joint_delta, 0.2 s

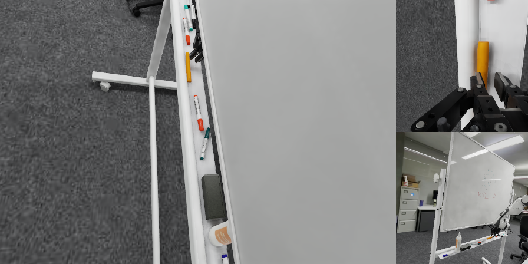R joints -29 22 19 -137 28 183 -130, 567 -138 58, 41 0 -91, -91 4 -41, 22. Camera 838 514 708, -32 -45 -84, -95 10 31

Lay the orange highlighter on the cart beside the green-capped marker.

R498526501515498517493501
